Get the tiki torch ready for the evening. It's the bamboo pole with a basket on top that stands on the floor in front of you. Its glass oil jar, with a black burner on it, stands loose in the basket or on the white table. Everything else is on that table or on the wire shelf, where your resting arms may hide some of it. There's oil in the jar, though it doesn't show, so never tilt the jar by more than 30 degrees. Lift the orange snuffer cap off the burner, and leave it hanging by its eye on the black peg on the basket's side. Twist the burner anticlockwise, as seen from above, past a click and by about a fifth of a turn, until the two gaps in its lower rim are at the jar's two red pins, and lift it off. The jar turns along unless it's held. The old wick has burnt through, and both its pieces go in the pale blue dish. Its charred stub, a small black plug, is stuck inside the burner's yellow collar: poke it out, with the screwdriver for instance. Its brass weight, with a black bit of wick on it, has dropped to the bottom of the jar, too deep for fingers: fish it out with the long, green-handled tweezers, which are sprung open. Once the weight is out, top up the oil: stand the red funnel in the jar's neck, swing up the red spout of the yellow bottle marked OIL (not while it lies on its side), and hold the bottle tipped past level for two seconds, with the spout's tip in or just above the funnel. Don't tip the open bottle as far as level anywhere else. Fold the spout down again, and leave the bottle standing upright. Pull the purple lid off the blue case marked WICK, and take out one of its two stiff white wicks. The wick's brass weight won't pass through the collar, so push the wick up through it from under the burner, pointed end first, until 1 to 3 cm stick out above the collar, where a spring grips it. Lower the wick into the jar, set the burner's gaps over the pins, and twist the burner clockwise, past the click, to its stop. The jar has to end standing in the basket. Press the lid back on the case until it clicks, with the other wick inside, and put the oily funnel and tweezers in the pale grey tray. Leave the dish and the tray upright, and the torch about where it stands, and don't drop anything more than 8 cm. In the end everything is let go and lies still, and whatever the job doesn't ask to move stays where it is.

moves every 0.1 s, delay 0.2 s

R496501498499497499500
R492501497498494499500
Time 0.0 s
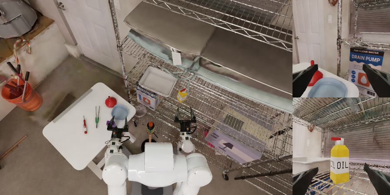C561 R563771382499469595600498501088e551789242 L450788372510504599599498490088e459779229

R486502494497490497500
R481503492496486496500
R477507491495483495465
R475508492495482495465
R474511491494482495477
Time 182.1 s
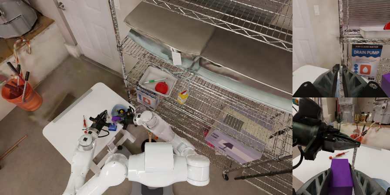C561 R441777362408535515517502599031e559788314 L428777378533520592594504465008e406752239

R489519502499498502490
R485513502500498504490
R486516503500499503490
R488514502500499503490
R491512502500499502490
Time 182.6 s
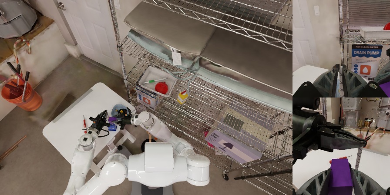C561 R434784363405528511512501599031e557788314 L428777378533520592594504465008e406753239

R495509501
R495507501500499501490
R494505501
R494507502500500501490
R494505502501500502490
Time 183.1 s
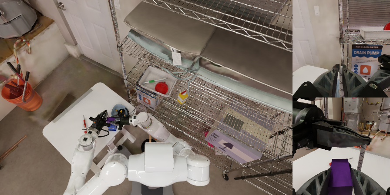C561 R430787364403524509510501600031e554788313 L428777378533520592594504465008e406753239

R494507502
R496506501
R498504500
R500503500
R500503500
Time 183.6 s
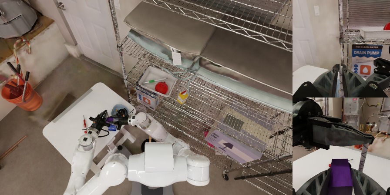C561 R427789364403522509509501600031e552788314 L428777378533520592594504465008e406753239

R500502501
R500502501
hold
hold
hold
R499504499500499500490
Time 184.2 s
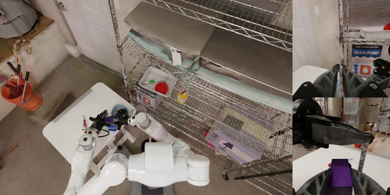C561 R427789365403522509510501600031e552788313 L428777378533520592594504465008e406753239

R498507499499498501490
R498513499
R498516499
R498518498
R499518499
R500517500
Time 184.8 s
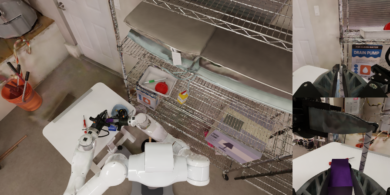C561 R426794364403521508508501600031e552788313 L428777378533520592594504465008e406753239

R500515500
R500511499
R500508499
R500508499
R500509499
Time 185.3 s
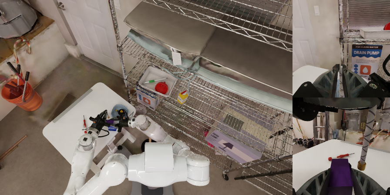C561 R426801364403521508508501600031e552789312 L428777378533520592594504465008e406753239

R500508499
R500509499
R501509499
R500505499499499500520
R500503499499499500520
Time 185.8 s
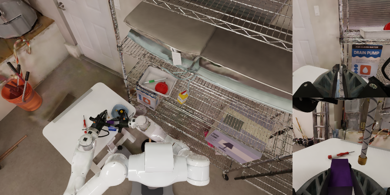C561 R426804365403521508508501600031e551789312 L428777378533520592594504465008e406753239

R501502499500500499517
hold
hold
hold
hold
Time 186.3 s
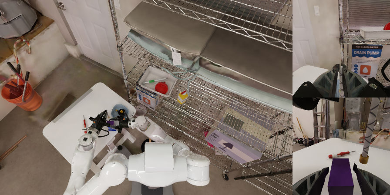C561 R426805364403521507508501600049e551789312 L428777378533520592594504465008e406753239

hold
hold
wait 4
R508499500
R516497500
R526494499 L507498503499503499492
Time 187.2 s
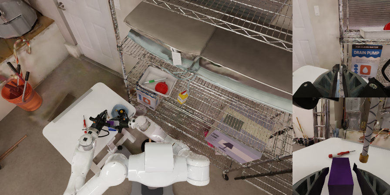C561 R426805364403521507508501600049e551789312 L428777378533520592594504465008e406753239

R532490498 L514496506499505499492
R524492499 L512496506500504499492
R515493500 L519495508499507499492
R512495499 L528493512498510498492
R513497500 L529491514499510498492
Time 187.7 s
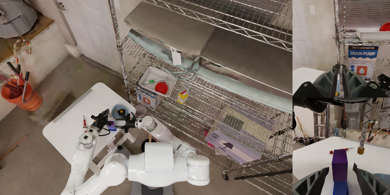C561 R439803363403522507508501600049e562791309 L432776380539521590592503460008e404752243

R510496501499501502500 L529492513498510498492
R509495504 L532492514498511499492
R509495506500501502500 L534490515498511499492
R506496505 L521494510499507499492
R512495508500502503485 L521494509499507499492
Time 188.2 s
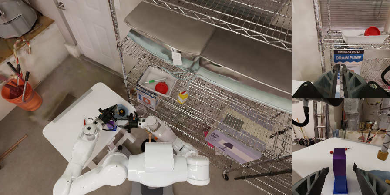C561 R444802364402520508509502600049e566792307 L448772386555522580583498444008e396749257

R520492511500504506485 L528493512498510498492
R522492513500505505491 L529491512498510499492
R524491514500505506500 L520495509498507500492e492480528
R528488517501506508500 L515496507499505499492e495480523
R527492516500506507500 L512496505500504499492
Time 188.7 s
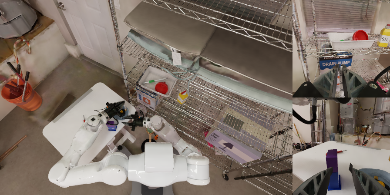C561 R451800368402515512513503599035e571792305 L460768391566523571574494433008e391740271

R525490516500507508500 L506499503
R524488518501508509500
R522491517500508507500
R516490515500507506500e499504490
R512490514500506505500e496503492
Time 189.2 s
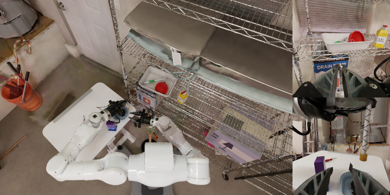C561 R465794377403500525525505597035e576794299 L465767393571523567570493429008e389733278

R509491512500504505500
R508491510501504504500
R506495508500503503500
R503497504
R503496505500502502500
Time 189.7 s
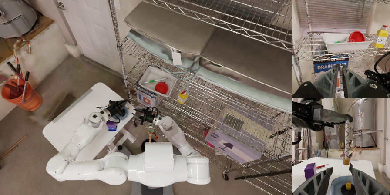C561 R471790382406493533533507594035e576795296 L465767393571523567570493429008e389733278

R503496506
R503495507500502502500
R503495507500502502500
R503496506
R502497504
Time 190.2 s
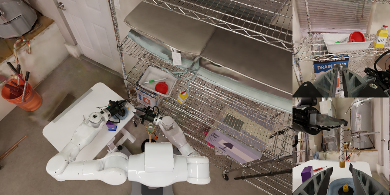C561 R472789384407491536535508593035e576795295 L465767393570523567570493429008e389733278

R501498503
R500499502
R500499502
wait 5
R493499502
R486499504499501500500
R481499504
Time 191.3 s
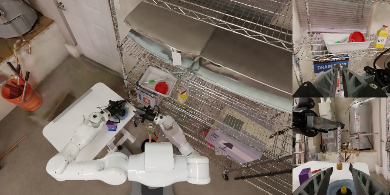C561 R473788386408490537536508593035e575795296 L465767393570523567570493429009e389733278

R483500504
R486500504
R488501503499500500500
R490500502
R494501501
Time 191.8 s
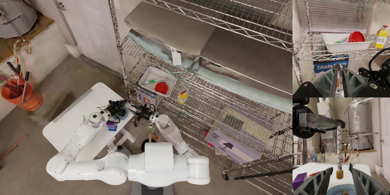C561 R466787388408490538537509592035e570795299 L465767393570523567570493429009e389733278

R495501501
R494501502
R492499502
R492500502
R495500501
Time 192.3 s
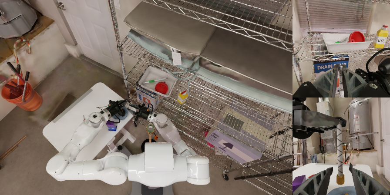C561 R462786390408490538537510592035e567794301 L465767393570523567570493429009e389733278

R499501500500500500465
R500501500500500500465
R500501500500500500479
R500501499500500500493
R500501499500500500493
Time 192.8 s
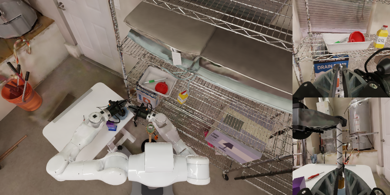C561 R460786390408490538537510592009e566794302 L465767393570523567570493429009e389733278

R500501500500500500493
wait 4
L500500500500500500520
L500500500500500500520
L500500500500500500516
hold
hold
hold
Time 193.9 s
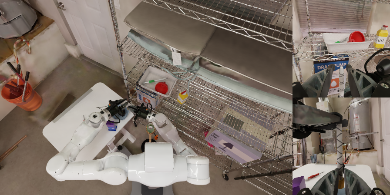C561 R460787390408490538537510592008e566794301 L465767393570523567570493429027e389733278

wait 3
L494498494
L487496488
L480501485498502502500
L476506484497504505500
L476519493495505509540
L479530500493507511540
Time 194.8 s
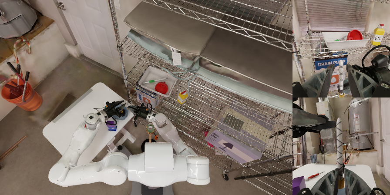C561 R460787390408490538537510592008e566794301 L459767388572526565568494427027e391740272

L489522502495505508534
L490523504495505509515
L490531504493508512506
L491523504494506510500
L492526503494505511500
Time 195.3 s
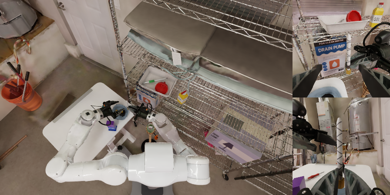C561 R460787390408490538537510592008e566794301 L453777388573541555561497421073e389733276

L493534503492507514500
L493537504491507518500
L494535504492507518500
L494532504493507517500
L492530504492507517500
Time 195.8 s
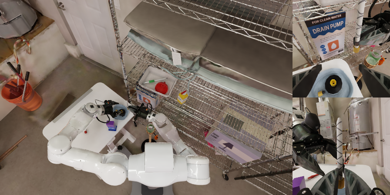C561 R460787390408490538537510592008e566794301 L449793391564566539550502414074e394710298

L491529504492508517500
L492525504493508515500
L493518502495505510500
L494515502496504508500
L494514502496504507500
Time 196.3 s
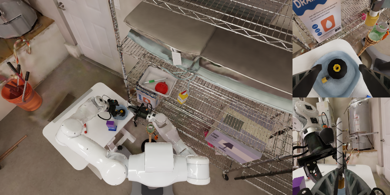C561 R460787390408490538537510592008e566794301 L445806393547585523538503408074e404703316

L496512502497504507500
L496511501497503506500
L497509501497502504500
L497506500498501502500
L497506500499501503500
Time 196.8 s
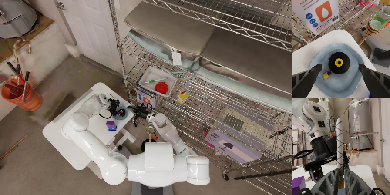C561 R460787390408490538537510592008e566794301 L443812394539591515532502405074e410703323

L498507500498502504500
L497508501498503504500
L497506500498502503500
L499503499
L500502499
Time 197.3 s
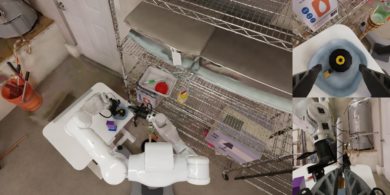C561 R460787390408490538537510592009e566794301 L442815395534593512529502404074e413703326

L500502499
L500502499
hold
hold
hold
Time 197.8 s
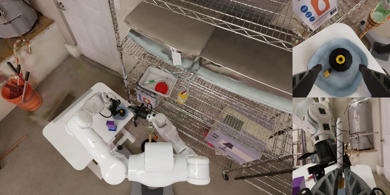C561 R460787390408490538537510592009e566794301 L442815395533594511529501404074e414704327

hold
L501505501
L503509502500501499500
L506516504
L507519505
L506515503
L505512503
L505511503
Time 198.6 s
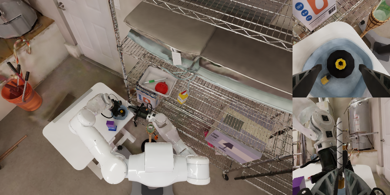C561 R460787390408490538537510592009e566794301 L444822396534594510528500404074e416708330

L504510502
L503508502
L503507502
L502504501
L502503501
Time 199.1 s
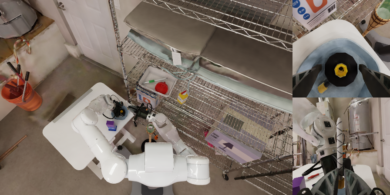C561 R460787390408490538537510592009e566794301 L446827397534594510528501404074e418711333

L503505502e508499506
L503507502e509500507
L499504500500501501460
L498502500500500500460
L499500500500500500460
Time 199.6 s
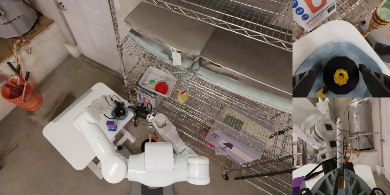C561 R460787390408490538537510592009e566794301 L447829397534593510528501404068e420712335

L499500500500500500460
L500500500500500500460
L500500500500500500460
hold
hold
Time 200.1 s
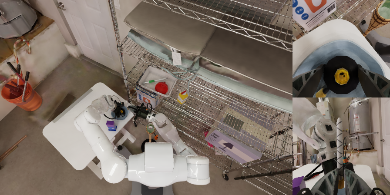C561 R460787390408490538537510592009e566794301 L447829397534593510528501404060e420712335

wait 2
L500493500
L500485500
L499473500499499501490
L498465498498497502490
L499472499
L498473496496497503490
L495470491492494505490
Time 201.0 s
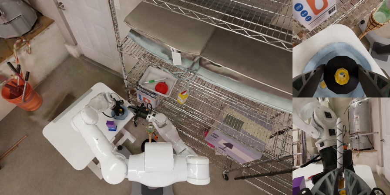C561 R460787390408490538537510592009e566794301 L446819397532594509529499404060e419704332

L498467496494495505490
L496469492493494506490
L494467489491493507490
L495469492492494506490
L495469491492493507490
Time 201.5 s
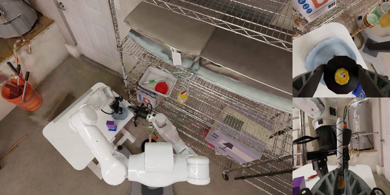C561 R460787390408490538537510592009e566794301 L444805392522598499540490409060e422695329

L494467488491491508490
L497473492493494506490
L499474490492494508490
L500470486489492511490e521487502
L506468486489491512490e527485503
